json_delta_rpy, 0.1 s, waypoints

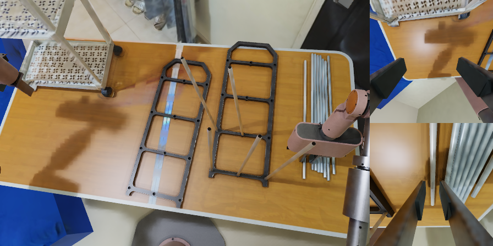R 455 -391 26, -15 -1 -99, 4 -100 1, 20. L 450 407 233, 0 0 -100, -1 -100 0, 78. Camera 241 -158 797, 31 17 -93, 20 -97 -10

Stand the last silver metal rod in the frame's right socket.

{"right": {"position": {"x": 0.8, "y": 1.4, "z": -1.8}, "rotation": {"roll": 0.1, "pitch": 0.0, "yaw": 0.0}, "grip": 0.25}}
